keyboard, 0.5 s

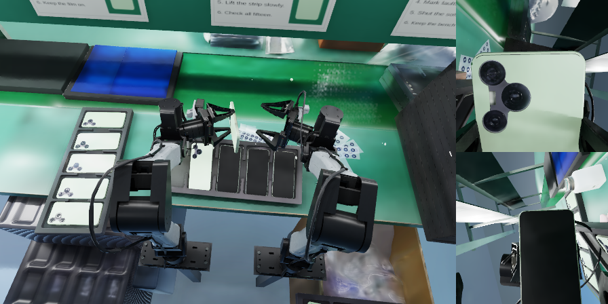R 113 614 474, -89 6 46, -5 97 -22, 98. L 12 634 482, 93 11 35, 4 -98 19, 70. Camera 832, 1 86 51, 100 -1 0

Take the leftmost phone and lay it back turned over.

R> a15 s3 q2 L> d13 f3 w4 k3 e4 l2 x10
